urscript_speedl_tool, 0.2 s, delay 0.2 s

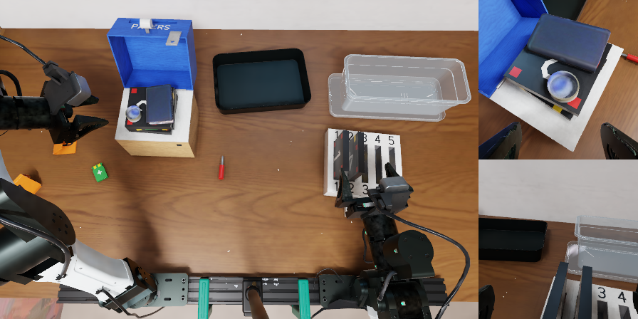R 261 605 178, -9 9 99, 99 -6 10, 91. L -293 559 292, 64 68 36, 47 3 -88, 54. Camera 786, 0 95 32, 100 0 0

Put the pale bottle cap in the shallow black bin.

speedl(in_tool([0.000, 0.000, 0.000, 0.00, 0.00, 0.00]), a=5) # right
rq_move(0) # right
speedl(in_tool([-0.001, 0.000, 0.020, -0.02, 0.00, -0.04]), a=5) # left
rq_move(101) # left
